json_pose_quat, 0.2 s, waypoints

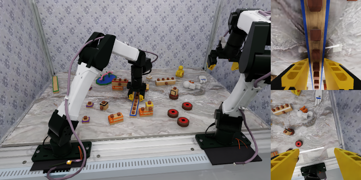R 237 -384 217, 37 -8 -93, -23 -97 0, 87. L 317 5 14, 0 0 -100, -22 -98 0, 31. Camera -441 78 510, 86 -8 -50, -9 -100 0
{"right": {"position": [0.237, -0.384, 0.217], "rotation": [0.020, 0.975, -0.114, 0.191], "gripper": 0.087}, "left": {"position": [0.317, 0.005, 0.014], "rotation": [0.000, 0.994, -0.111, -0.001], "gripper": 0.031}}

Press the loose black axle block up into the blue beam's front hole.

{"right": {"position": [0.240, -0.381, 0.216], "gripper": 0.088}, "left": {"position": [0.316, 0.005, 0.018], "rotation": [0.000, 0.993, -0.116, -0.002], "gripper": 0.000}}
